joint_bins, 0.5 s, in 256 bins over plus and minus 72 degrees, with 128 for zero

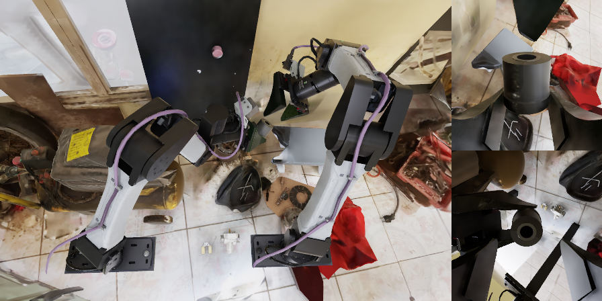R joints -12 127 99 -68 -37 -20, 381 -213 530, 5 61 -79, 13 -79 -60, 77. L joints -40 134 58 61 31 -10, 344 -171 468, 32 -92 -22, -88 -37 30, 48. Camera -7 -7 1179, 38 -7 -92, -2 -100 7

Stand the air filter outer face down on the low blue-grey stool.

128 128 128 128 128 128 222 128 128 128 128 129 128 14
